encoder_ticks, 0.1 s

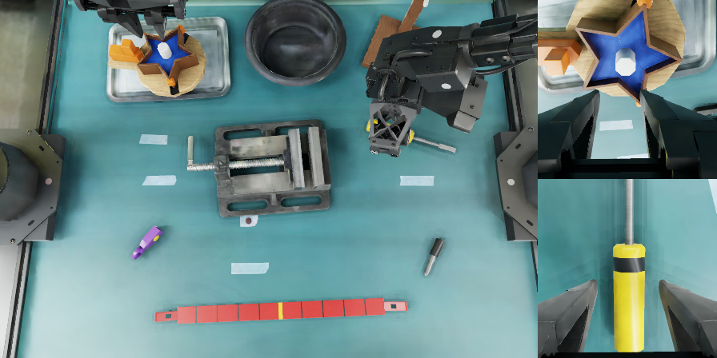R joints -21 14 31 0 64 177, 102 -207 26, -10 -30 -95, -95 31 0, 42. L joints 41 2 18 -1 69 -43, 228 198 134, -1 0 -100, -12 -99 0, 30. Camera -139 0 674, 23 2 -97, 0 -100 -2
1808,2205,2396,2049,2777,4063,42,2512,2076,2255,2041,2836,1556,30

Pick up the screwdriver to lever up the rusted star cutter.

1809,2214,2405,2048,2775,4063,41,2512,2076,2255,2041,2836,1556,30
